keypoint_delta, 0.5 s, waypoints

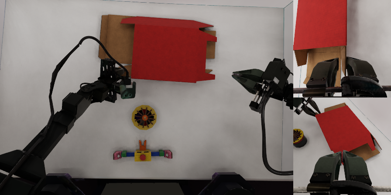R 277 622 104, -67 64 38, 50 0 87, 0. L -74 787 146, 45 76 47, -4 54 -84, 14. Camera 854, 1 100 7, 100 -1 0

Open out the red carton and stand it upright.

R500500500 L497497504499502498500496505
